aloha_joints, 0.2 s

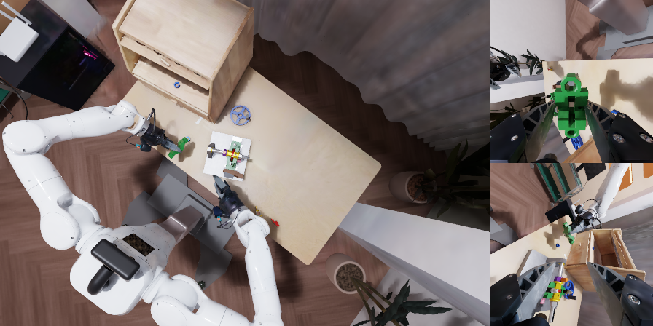R joints 29 -15 -55 -123 -1 -26 7, 348 -66 228, 21 87 -45, 45 32 84, 56. L joints -16 -25 57 -96 48 -40 28, 358 164 126, 4 -82 -57, -2 57 -82, 44. Camera 429 -148 1280, 4 3 -100, 58 -81 0
[-0.281, -0.430, 0.988, -1.678, 0.843, -0.694, 0.492, 0.51, 0.504, -0.257, -0.961, -2.143, -0.009, -0.449, 0.116, 0.65]

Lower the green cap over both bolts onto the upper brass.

[-0.231, -0.469, 0.966, -1.698, 0.729, -0.652, 0.493, 0.00, 0.503, -0.257, -0.961, -2.143, -0.010, -0.450, 0.115, 0.65]
